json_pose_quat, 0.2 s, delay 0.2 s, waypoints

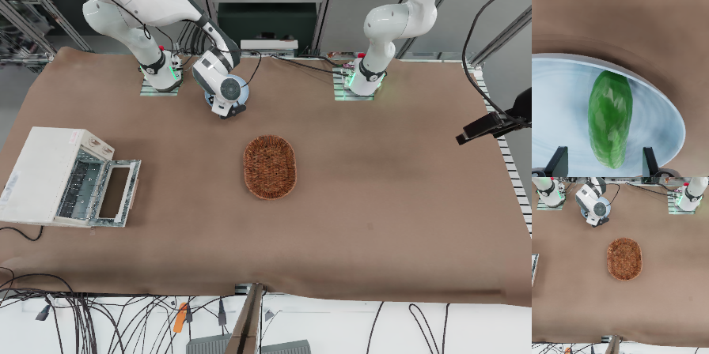R 147 328 76, -56 -28 -78, 46 -89 -2, 58. Camera 843 543 923, -32 -1 -95, 0 100 0
{"arm": {"position": [0.147, 0.328, 0.076], "rotation": [0.071, 0.916, 0.228, -0.323], "gripper": 0.058}}

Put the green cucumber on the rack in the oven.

{"arm": {"position": [0.140, 0.328, 0.036], "rotation": [0.077, 0.919, 0.220, -0.317]}}
